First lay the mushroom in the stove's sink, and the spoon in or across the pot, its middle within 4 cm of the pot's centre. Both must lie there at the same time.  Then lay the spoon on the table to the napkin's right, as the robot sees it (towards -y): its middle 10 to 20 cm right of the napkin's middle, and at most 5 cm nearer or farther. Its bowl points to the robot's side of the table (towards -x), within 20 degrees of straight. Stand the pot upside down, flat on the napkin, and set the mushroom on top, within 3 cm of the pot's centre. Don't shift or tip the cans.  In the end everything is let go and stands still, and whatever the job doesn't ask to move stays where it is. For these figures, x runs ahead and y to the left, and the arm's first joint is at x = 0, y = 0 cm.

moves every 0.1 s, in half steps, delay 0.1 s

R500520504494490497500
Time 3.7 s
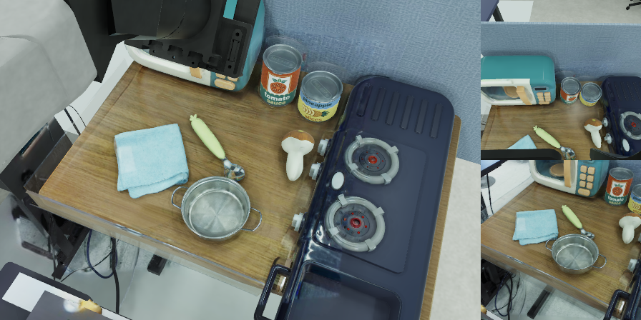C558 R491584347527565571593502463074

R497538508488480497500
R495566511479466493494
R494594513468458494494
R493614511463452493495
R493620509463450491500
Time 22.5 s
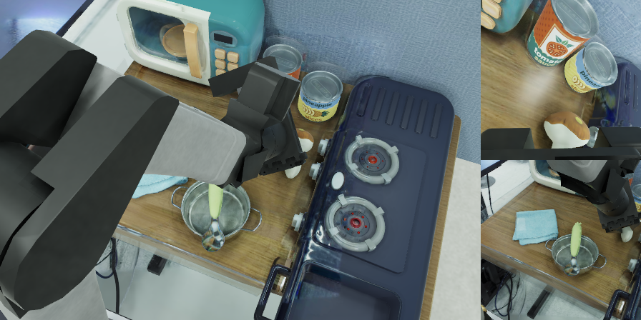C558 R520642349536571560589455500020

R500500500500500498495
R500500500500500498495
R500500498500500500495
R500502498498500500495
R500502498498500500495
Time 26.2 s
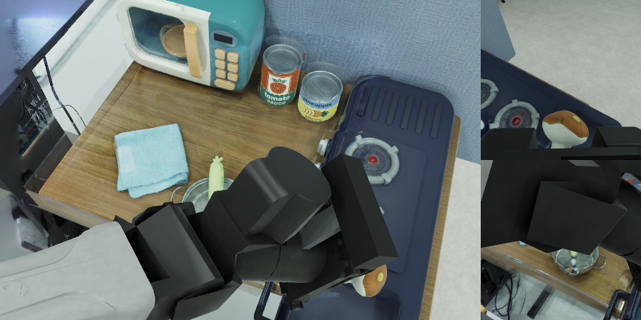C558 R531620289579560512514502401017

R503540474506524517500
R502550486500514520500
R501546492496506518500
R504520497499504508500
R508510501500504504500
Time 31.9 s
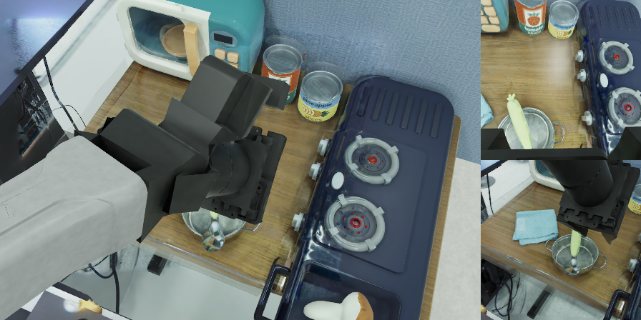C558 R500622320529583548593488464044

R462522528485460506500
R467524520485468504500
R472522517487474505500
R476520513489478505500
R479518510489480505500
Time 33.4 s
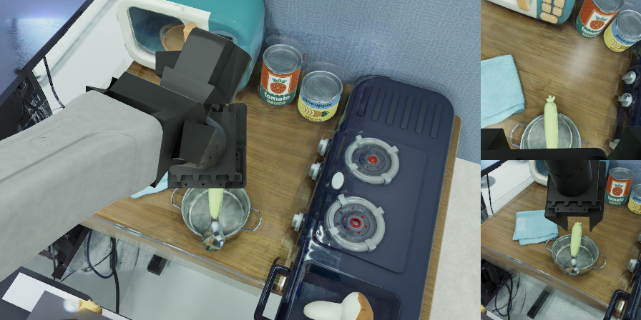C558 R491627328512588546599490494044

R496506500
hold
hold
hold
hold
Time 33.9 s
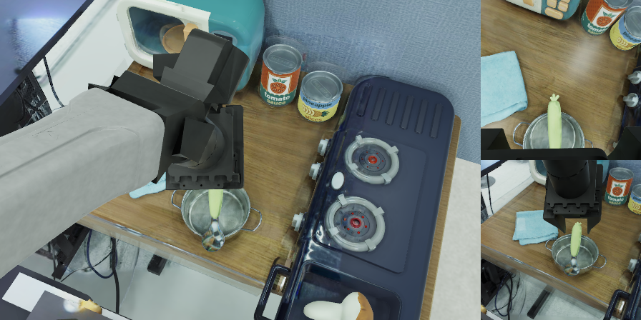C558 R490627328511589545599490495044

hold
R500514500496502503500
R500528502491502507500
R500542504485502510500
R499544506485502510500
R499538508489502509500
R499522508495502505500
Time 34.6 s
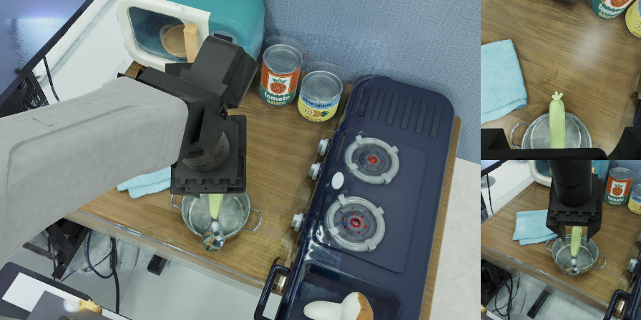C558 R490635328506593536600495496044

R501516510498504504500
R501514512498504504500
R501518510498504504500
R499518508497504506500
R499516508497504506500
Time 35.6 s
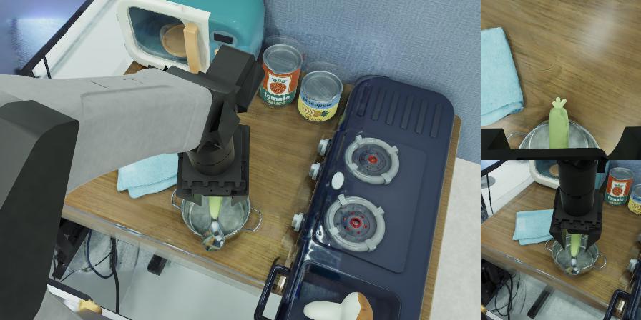C558 R490643329501596528600500496044

R497502506504504502494
R497502506504504502488
R497502506502504502488
R498502502502504502488
R498502502502502502488
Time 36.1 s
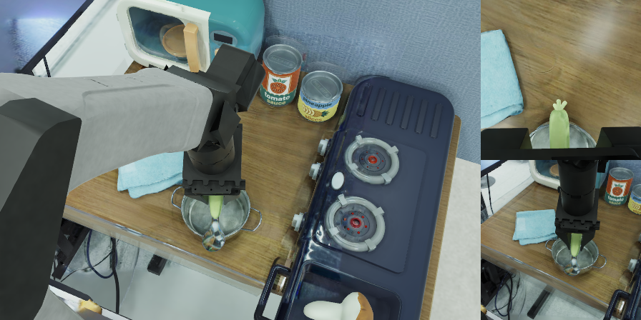C558 R490643329501596528600500495021

R500500502502502500489
R498502498500502500490
R500502498500500500490
R500502496498500500494
R498502496498500500494
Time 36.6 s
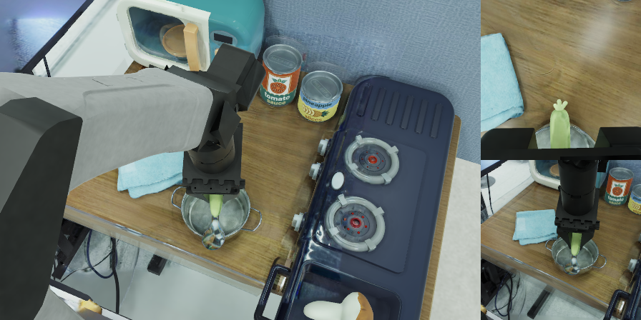C558 R490643330501596529600500494017

R500502496498500500494
R500502496498500500504
R500502496
R500502498
R489498493
R477496489
R468496484
R460496477
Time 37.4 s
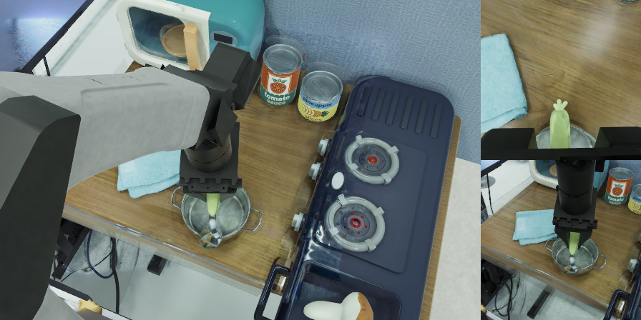C558 R487643330500596529600501496018

R455496476
R450496480
R445496485
R441498487
R461492489500506498500
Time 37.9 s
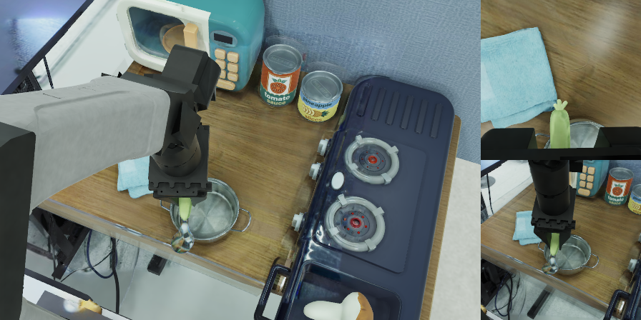C558 R476643328499596528600502498018

R485486490500508498500
R505468491509510495500
R509452493517510492500
R514432500532512488500
R519428496538514484500
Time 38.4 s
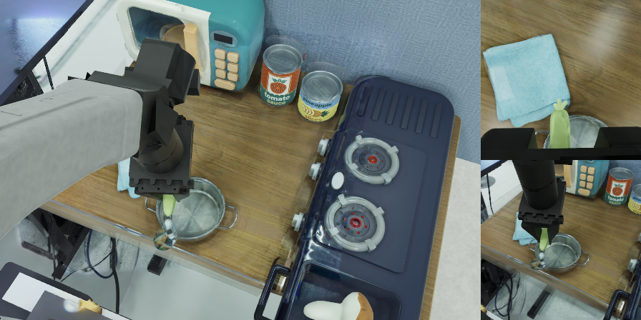C558 R474635329502593537600500495018

R542450505526514489500
R566472518511514491500
R557492515501510494500
R563488530501506494500
R574484539503504492500
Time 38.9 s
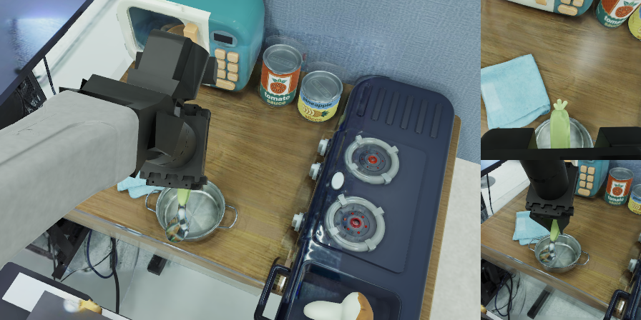C558 R482630330508590544599497486018

R566486536503504492500
R566488536503502494500
R572488539503502494500
R564488534503502494500
R566488534503502494500
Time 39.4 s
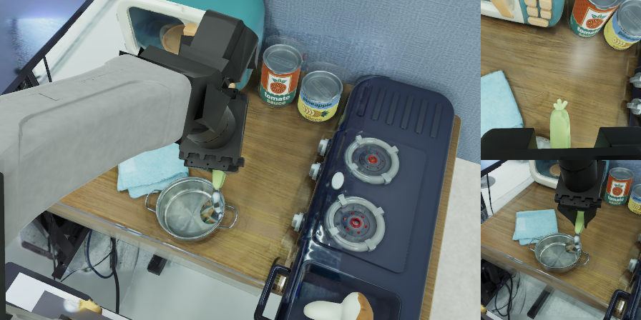C558 R495631337513590541598495481018

R572488539502502496500
R563488532
R553502525500500498500
R546514522496500502500
R536532516491500505500
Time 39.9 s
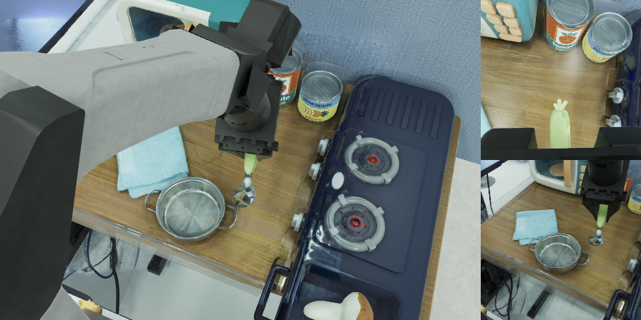C558 R505632342514591540597495478018

R523540509489500507500
R512528501493498505500
R510522503493498505500
R511516505495498505500
R511520505495498505500
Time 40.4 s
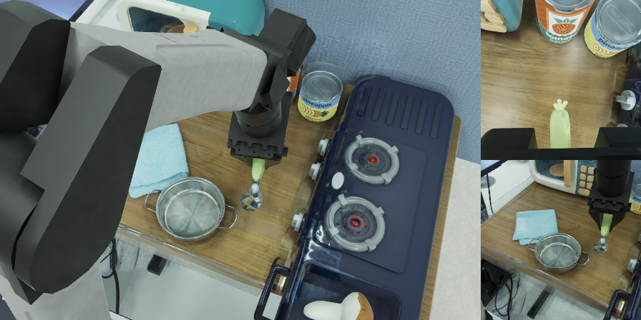C558 R507641343510594533598498478018

R510514501
R510510501498498504500
R512508503
R512508503498498502500
R512510501
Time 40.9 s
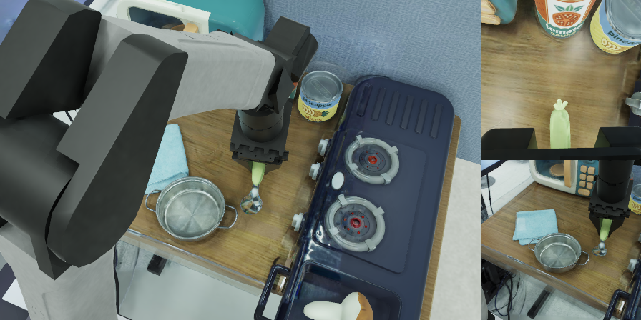C558 R506645343507595529598500479018

R514510504498500502500
R514508504
R514504504
R514498504
R514494504
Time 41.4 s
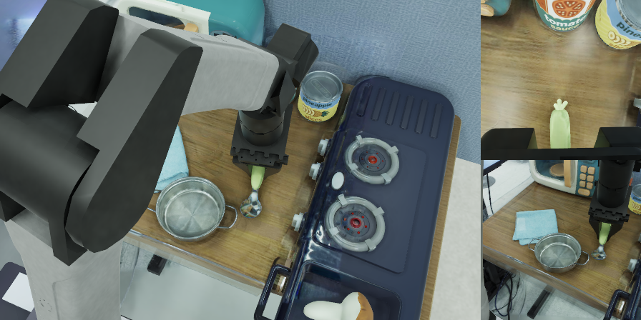C558 R506647342505596527598501479018

R514494504
R514494504
R514494504
R511496505
R506498503
hold
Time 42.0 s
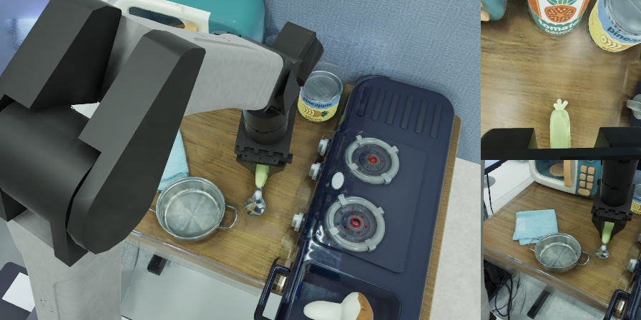C558 R508647343506596528598500478018

hold
hold
R500500500500500502514
R500500500500500500512
R500500500500500500507
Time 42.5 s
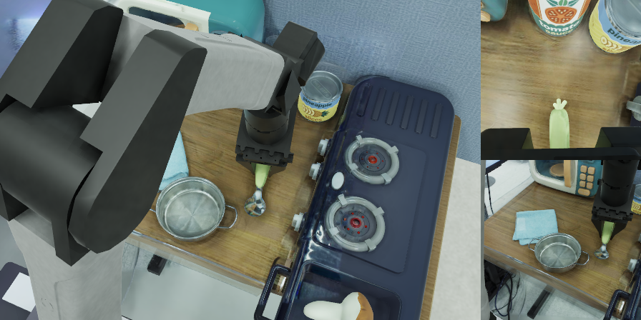C558 R508647343506596529598501479032

hold
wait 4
R500482500504500497500
R500466500509500493500
R498432500518500486500
R494402499529500479500
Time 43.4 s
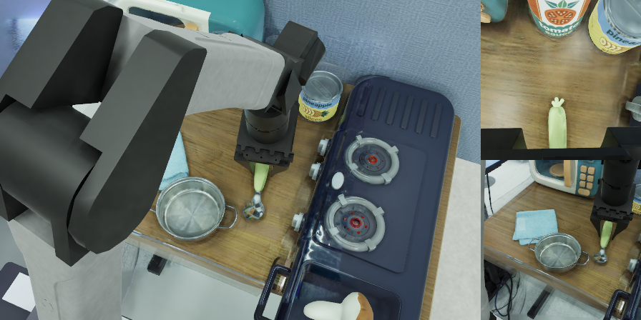C558 R508644343507595531598500479028

R466414494515504474500
R437446484497510473500
R432482480484512480500
R425502467476518483495
R432500464476524479495
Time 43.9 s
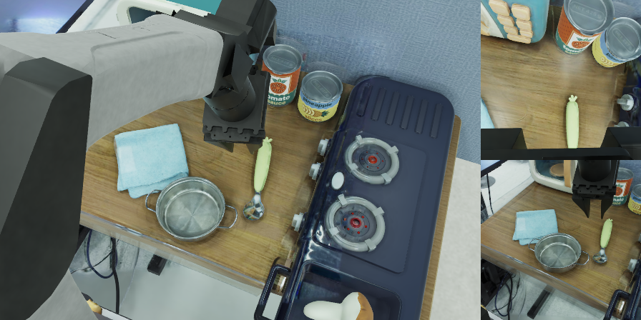C558 R498633344518593533597488480026

R432496466477526475500
R429494469479526473500
R431492471481528472500
R436490480483528472500
R435494488486528470494
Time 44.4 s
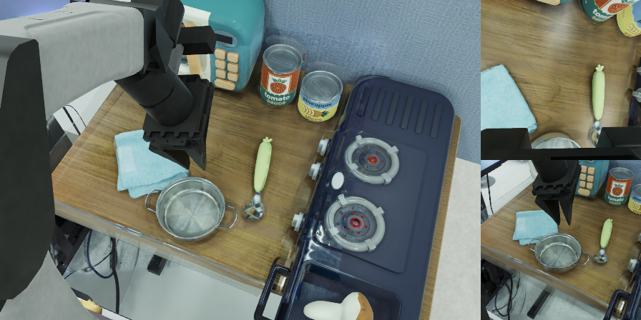C558 R481633336531594511593471478023

R438496495487528470494
R442498497489526471500
R465498504499522478500
R473504507504518482500
R475506505502514484500
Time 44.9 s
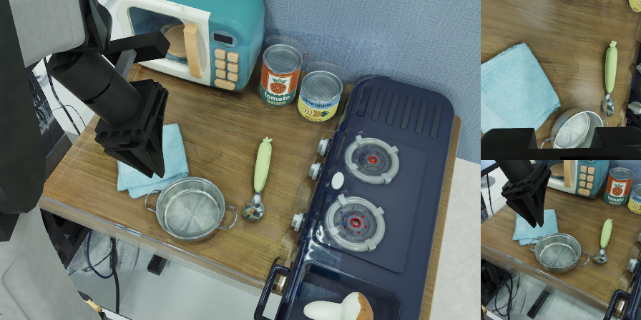C558 R470633334544590496586457473018

R471510503500512486500
R472512501499510488500
R478508501501508490500
R485504504503506490500
R487504505503504490500
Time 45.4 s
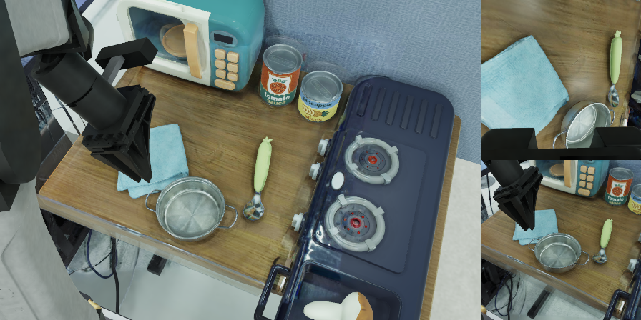C558 R466636333547588491583452471018

R488506503501504490500
R486508500501504492500
R484508500501504492500
R488504503501504492500
R491502505503502492500
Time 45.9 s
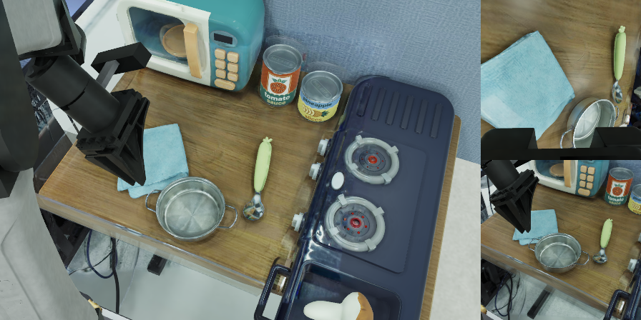C558 R464637332549586488581450470018

R497500506505502495500
R498498504505500495500
R498498504505500495500
R500498504503500494500
hold
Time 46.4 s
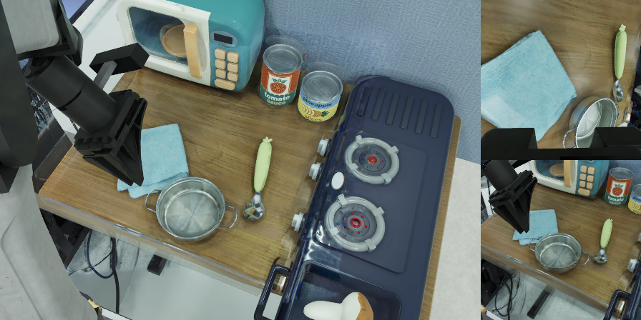C558 R463638333550586489580449470018

hold
hold
hold
hold
hold
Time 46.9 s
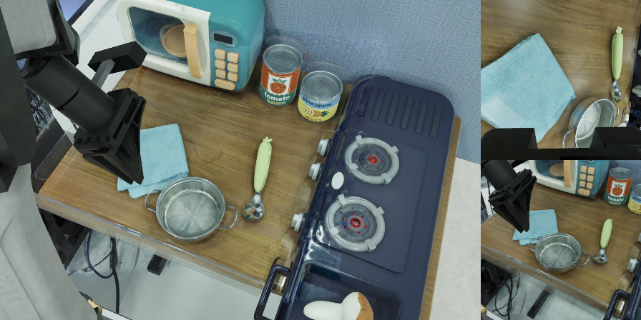C558 R463637333552585489580448469018

hold
R501502492500494500500
R502504486498486500500
R502506480498482498500
R507504475496480498500
R508496481498486500500
R507488489500490500500
R511494493500496500500
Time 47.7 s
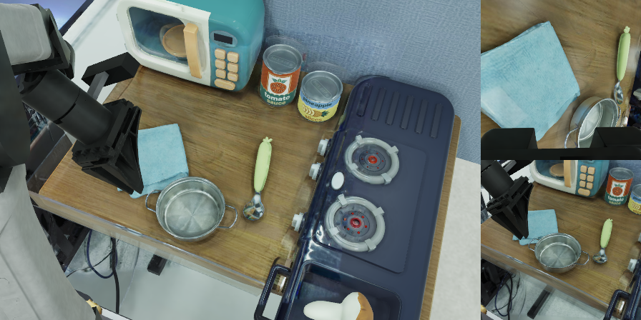C558 R463640331554584490581446477018

R515504492496500500500
R513504492
R515510492496500500500
R517516492494502499500
R520518488490502499500
R522522489488504499500
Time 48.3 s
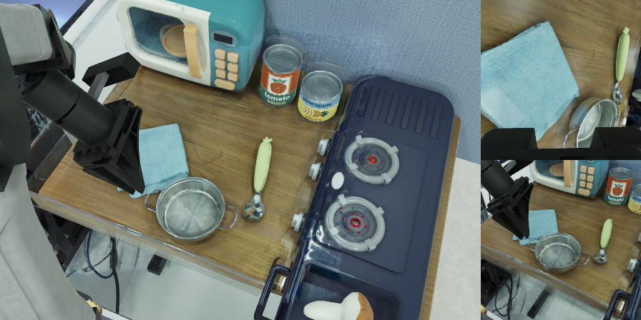C558 R464641330554583488580444478018

R521520492490504499500
R519516494494504499500
R514508500
R512504501
R510504501
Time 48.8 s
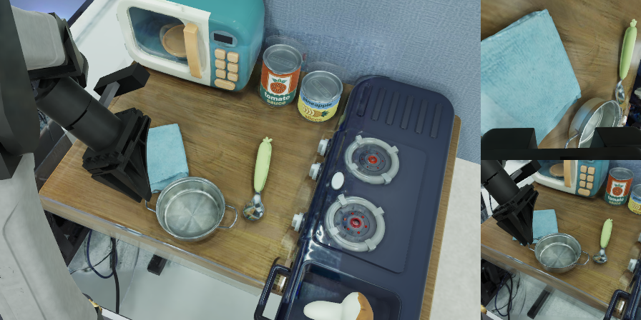C558 R465643329555582484579443479018

R510502501
R510504501
R510504501
R508502499
R504502498
R502502496
hold
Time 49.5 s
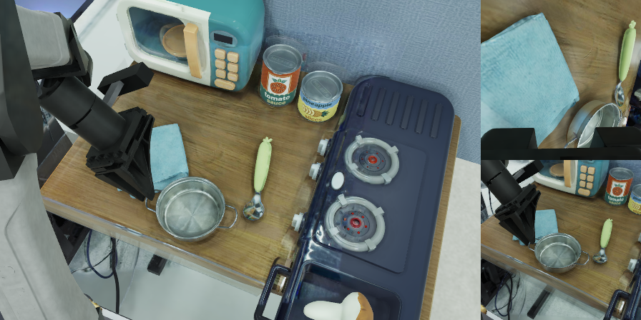C558 R467644330555582484579443478018

R502500496
R500500496
R500500496
R500500496
R500500496
R500500496
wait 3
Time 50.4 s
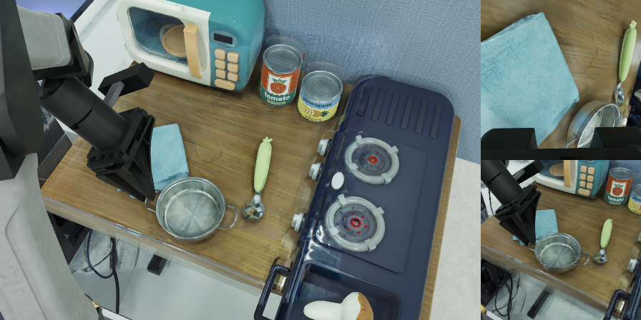C558 R467644329555582484579443478018

hold
R500500500500500500482
R500500500500500500482
hold
hold
hold
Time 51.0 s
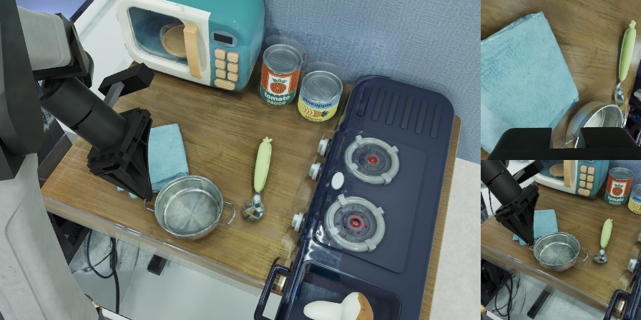C558 R467644329555582484579443479003

hold
R498482500503500508497
R498464500504500519497
R496432502510500533497
R491404505515500546497
R486404514520502549498
R481416526524506547498
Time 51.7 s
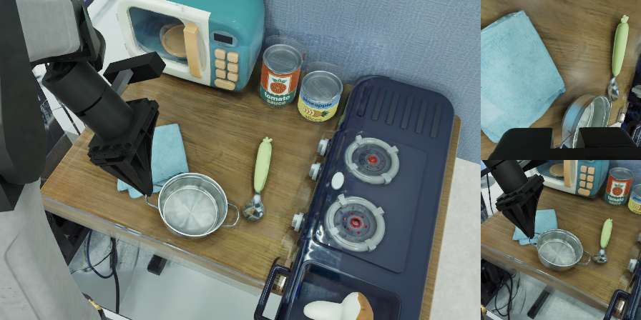C558 R468634327540590485587457474002

R478434534529514544498
R478440532531522542498
R480440534533526540498
R479438538536530539498
R477436540538532539498
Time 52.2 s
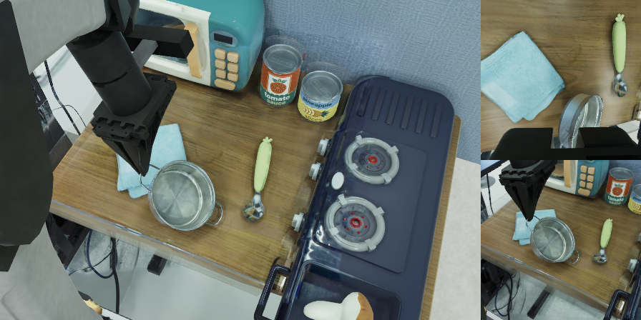C558 R467626331516599495589483457002

R477434542538534539498
R477432543538534539498
R478430548540534537498
R478432550542536537498
R478432550542536537498
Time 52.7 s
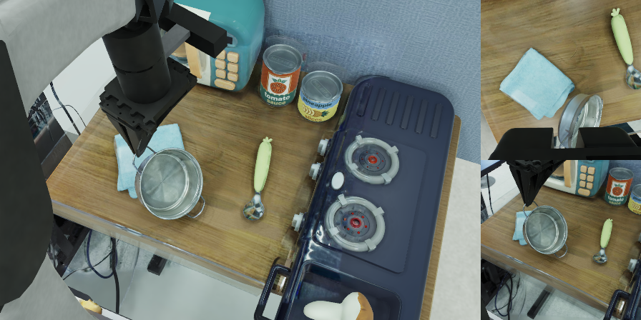C558 R467620335496599511577510437002

R478438546538536539498
R477446540536536539498
R476456531538530539498
R473464523540522539498
R473466521542518537498
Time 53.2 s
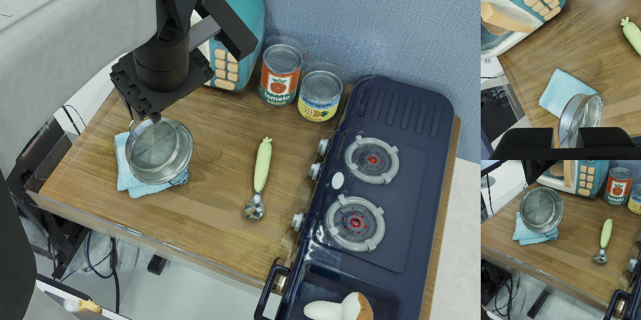C558 R466614343483591537558540429002

R473468521544516538498
R474468519544514538498
R474470517544512540498
R474472517544512540498
R474472515541512541498
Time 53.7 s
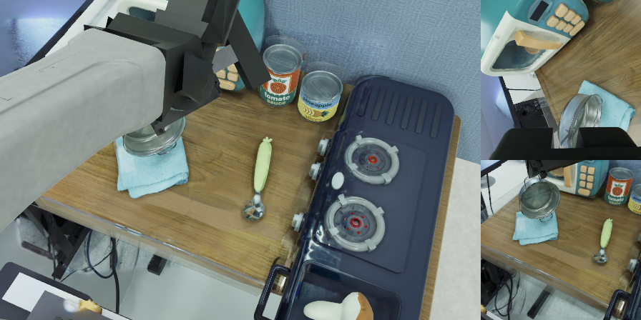C558 R466613350474571566541570441002

R472474513539510541498
R473474511537510541498
R473474503524506533498
R478476501520504533498
R483474510527506529498
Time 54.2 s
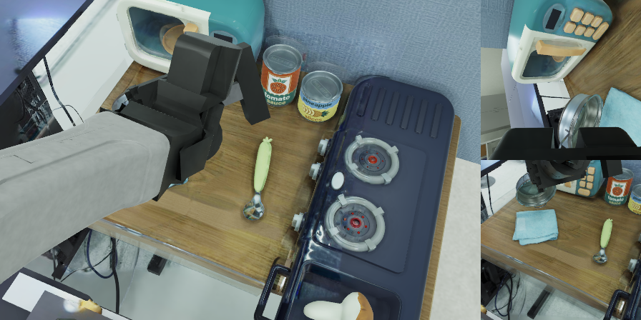C558 R463613354470548582524587458001

R487476508525506529498
R484488502516504532498
R486496502514504530498
R488500501507502525499
R488502497498500520498
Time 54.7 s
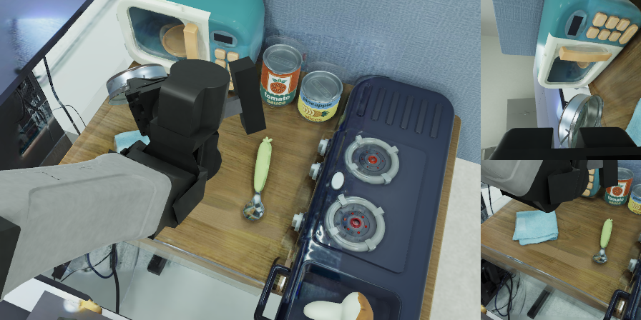C558 R463610357471529591514596475001

R490496497498498514499
R492490499501498508499
R492492497501496508499
R492494497499496506499
R492494497
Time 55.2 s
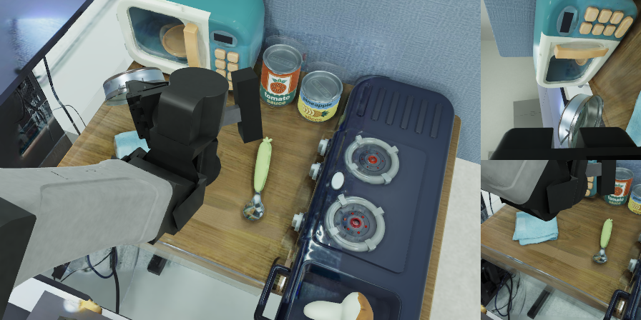C558 R462610357470528591508596474001

R496496500
R498496500
hold
hold
hold
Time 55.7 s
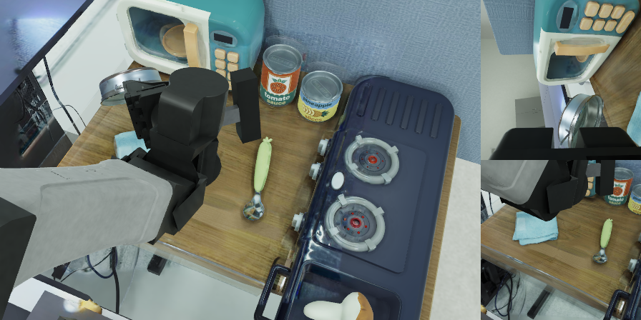C558 R461610356468528591507596473001

hold
R500496502
R500496502
R500510502493500495499
R500526502483500492499
R505534505478500485499
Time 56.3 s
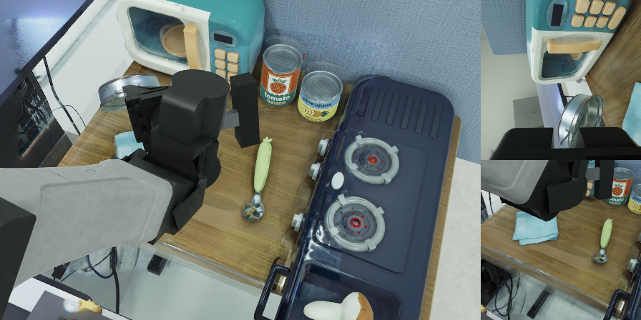C558 R461614355467532589505594467001

R511530511479500477499
R518528502484498468499
R522528489486498462499
R527530475487496456498
R530536467485496454499
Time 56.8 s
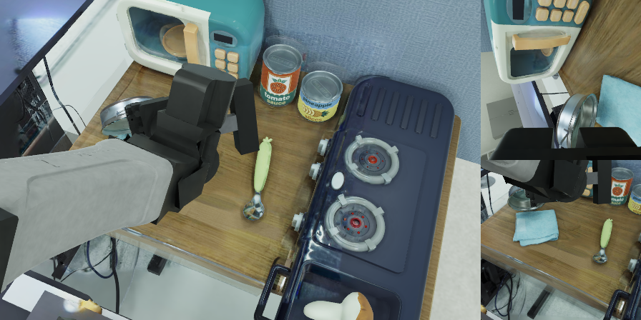C558 R460622350468553579513585449001

R533532474489496454499
R535524480493496455499
R534522484494498463499
R534522486496502469499
R532526484495504477499
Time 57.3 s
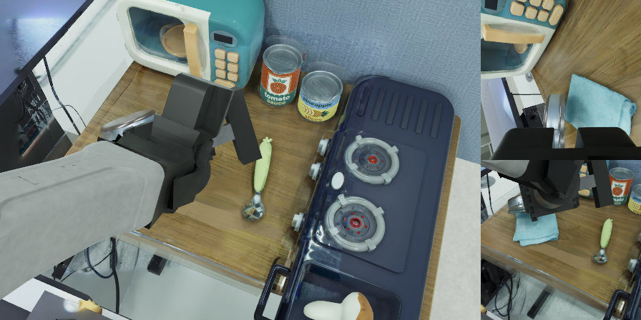C558 R463628343475564572529576442001

R531530480492506483499
R525540473489508489499
R520548468487508492499
R518560466480508498499
R518562468478508497499
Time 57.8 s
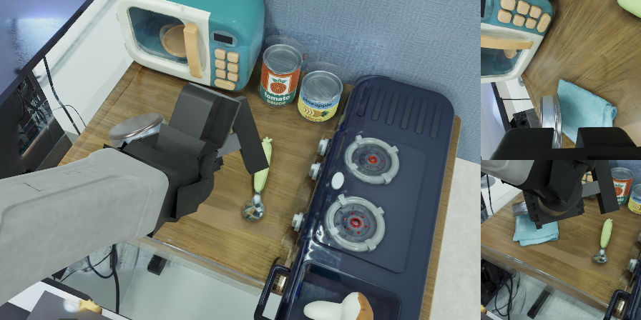C558 R466631341479567571530574439001

R514556471480506498499
R509556473480504498499
R509554475480504500499
R509554475480504500499
R509548477482504500499
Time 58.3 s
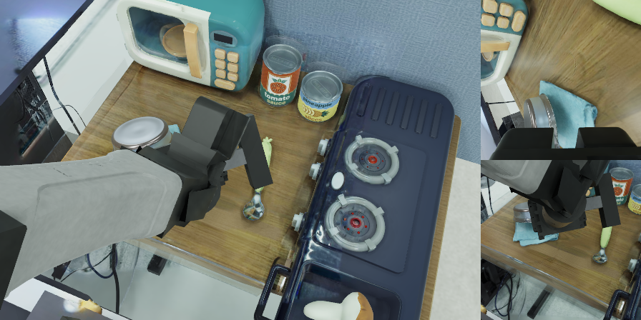C558 R467638338479573565526569432001

R509540479484502496499
R508538481486502496499
R508538483486502496499
R508540483484502498499
R510538485484502498499
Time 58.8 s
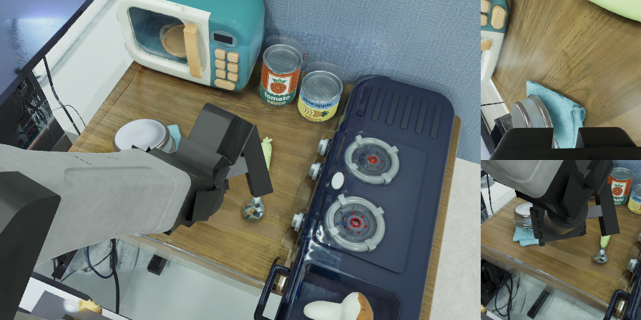C558 R467643336477576561524565428001

R512530487489502495499
R513522492493502493499
R513516494495502493499
R513516494495502493499
R513516494495502493499
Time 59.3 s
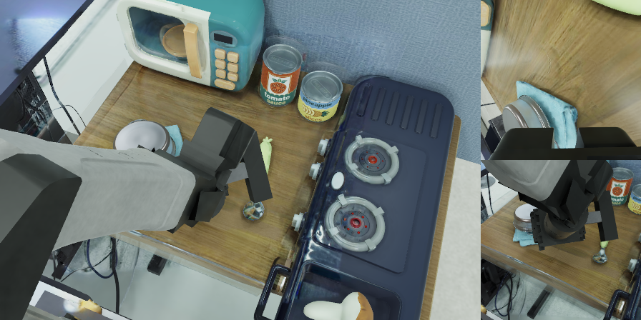C558 R467644335476577559523563426001

R513516494495502493499
R511514495495502493499
R506510497497500496499
R504506498
hold
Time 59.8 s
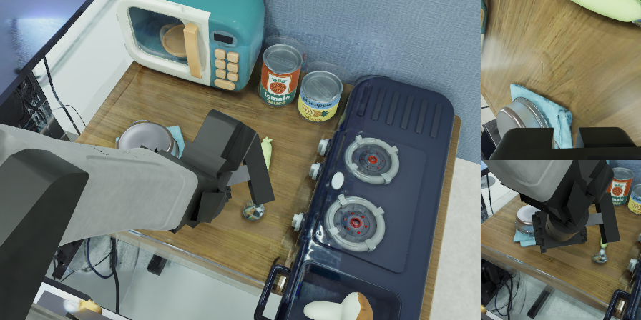C558 R468647334479579557524561424001

hold
hold
hold
R500498502500500500514
R500498500500500500509
R500496502502500500507
